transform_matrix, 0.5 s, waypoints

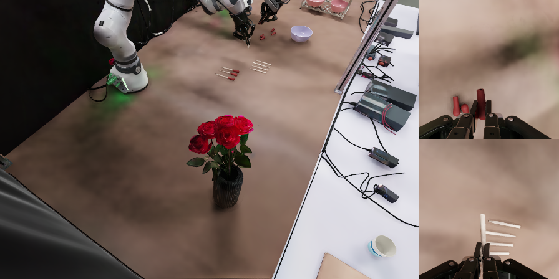R 424 -15 111, 47 1 -88, 81 40 44, 5. L 403 225 116, -45 -7 -89, -86 33 40, 12. Camera 847 -1140 869, -29 48 -83, 86 51 0
right matrix: -0.357 0.808 0.469 0.424 0.918 0.397 0.014 -0.015 -0.175 0.435 -0.883 0.111; gripper: 0.005
left matrix: -0.260 -0.856 -0.447 0.403 -0.943 0.325 -0.074 0.225 0.209 0.403 -0.891 0.116; gripper: 0.012

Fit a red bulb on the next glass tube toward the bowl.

right matrix: -0.020 0.840 0.543 0.392 1.000 0.018 0.009 0.018 -0.002 0.543 -0.840 0.121; gripper: 0.000
left matrix: 0.079 -0.835 -0.545 0.397 -0.993 -0.019 -0.114 0.123 0.085 0.551 -0.830 0.117; gripper: 0.000
